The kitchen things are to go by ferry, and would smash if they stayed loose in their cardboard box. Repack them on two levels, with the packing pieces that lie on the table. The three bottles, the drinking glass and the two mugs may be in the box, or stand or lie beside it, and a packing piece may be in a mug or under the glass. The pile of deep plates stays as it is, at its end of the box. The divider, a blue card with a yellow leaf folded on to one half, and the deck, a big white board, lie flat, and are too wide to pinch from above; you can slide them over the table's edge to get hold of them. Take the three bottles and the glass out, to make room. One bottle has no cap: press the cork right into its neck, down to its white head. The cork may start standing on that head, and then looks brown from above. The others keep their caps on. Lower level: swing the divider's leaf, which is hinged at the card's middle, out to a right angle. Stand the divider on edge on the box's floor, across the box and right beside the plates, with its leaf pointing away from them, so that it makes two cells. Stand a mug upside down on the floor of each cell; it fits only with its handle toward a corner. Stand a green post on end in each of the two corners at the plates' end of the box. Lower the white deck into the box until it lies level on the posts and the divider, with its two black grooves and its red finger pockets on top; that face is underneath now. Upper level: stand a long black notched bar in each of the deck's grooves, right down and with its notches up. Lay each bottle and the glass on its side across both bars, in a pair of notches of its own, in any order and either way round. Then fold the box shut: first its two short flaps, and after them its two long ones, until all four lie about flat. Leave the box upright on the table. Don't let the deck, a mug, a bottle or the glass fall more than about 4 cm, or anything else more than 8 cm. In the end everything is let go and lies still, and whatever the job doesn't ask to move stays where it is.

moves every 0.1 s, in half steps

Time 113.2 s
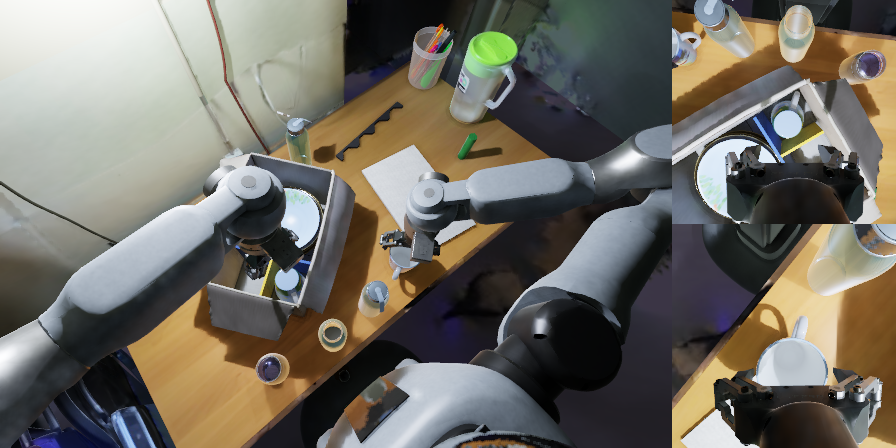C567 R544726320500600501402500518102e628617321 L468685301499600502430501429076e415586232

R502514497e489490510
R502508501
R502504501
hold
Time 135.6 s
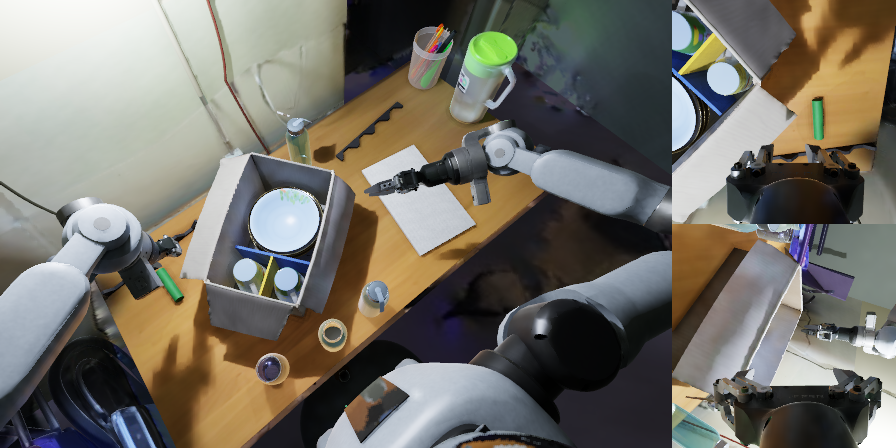C567 R511671336406528481481411459102e647619293 L405691303487597519418500443043e401592204

L446538496502492501500
L451548499502492501500
L454552497500492500500
L458554502502494501500
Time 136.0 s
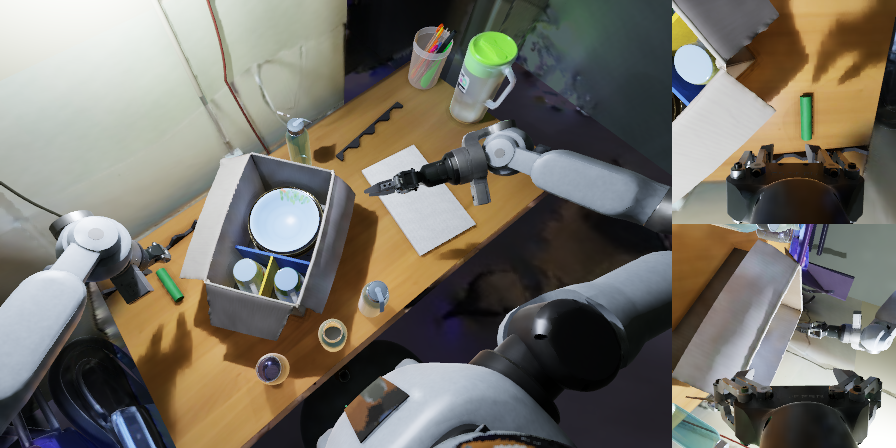C567 R511671336406528481481411459102e647619293 L396701303486597519420500439043e400597204

L463560502
L468560498500496500500
L467560500502494501500
L469560504502494501500
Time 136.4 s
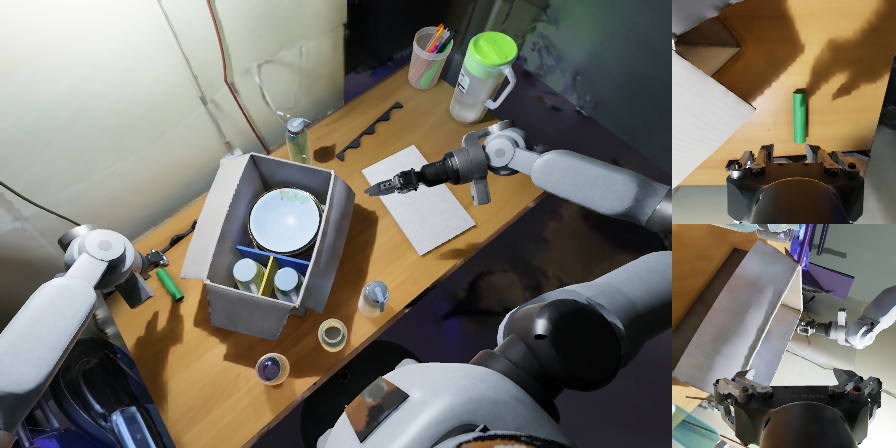C567 R511671336406528481481411459102e647619293 L389713303485597520422500437043e399603206

L476558501
L482534503
L483526504
L485526505502498501500e503502514
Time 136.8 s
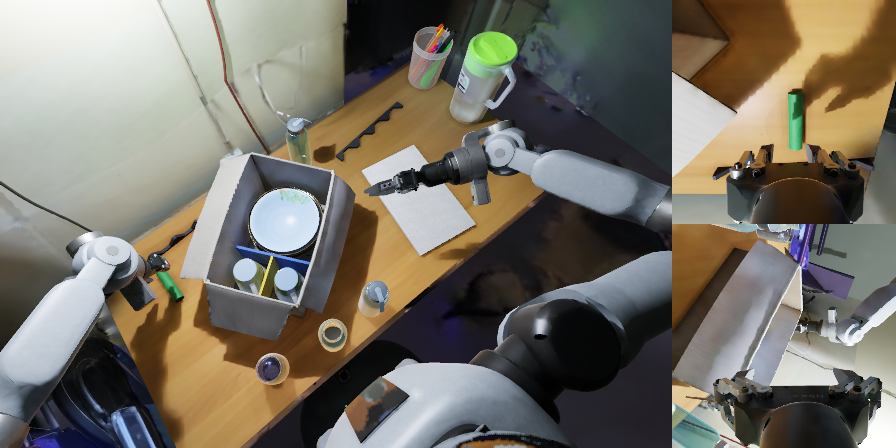C567 R511671336406528481481411459102e647619293 L386722303485597520423501437043e399607208

L485528502e503502514
L485520502501498503500
L486514503
L492516502
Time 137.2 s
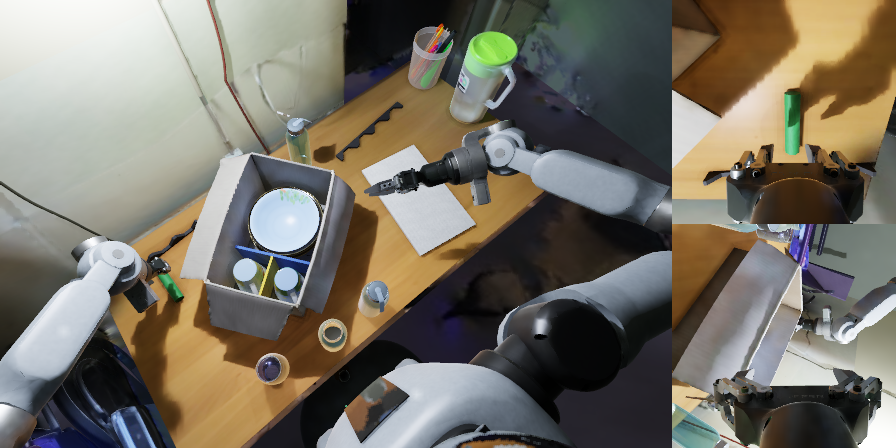C567 R511671336406528481481411459102e647619293 L384726303484597519423500436043e399608210

L491514504
L491512504
L492512502
L492510502502498501500e502494511
